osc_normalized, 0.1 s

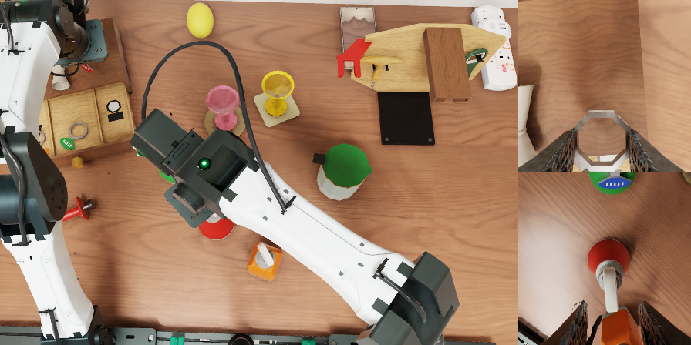R 242 66 187, 16 17 -97, 71 -71 0, 33. L 537 314 128, 41 9 -91, 22 -97 0, 36. Camera 47 -26 869, 32 1 -95, 3 -100 0

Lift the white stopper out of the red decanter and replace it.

[-0.001, -0.002, -0.003, 0.000, 0.000, 0.000, 0.31, 0.000, 0.000, 0.000, 0.000, 0.000, 0.000, 1.00]
